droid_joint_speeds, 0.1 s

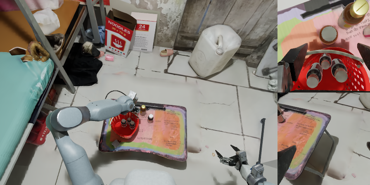R joints -133 50 110 121 53 -33 -51, 303 -457 289, 76 31 -57, 37 -93 -1, 101. L joints 119 65 -68 -98 -151 28 -26, 555 96 175, 32 -12 -94, -35 -94 0, 72. Camera 57 42 1304, 49 2 -87, 8 -100 2

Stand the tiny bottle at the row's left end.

[0.00, 0.00, 0.00, 0.00, 0.00, 0.00, 0.00, 0.00, 0.13, 0.03, 0.02, 0.06, 0.09, -0.11, 0.02, 0.48]
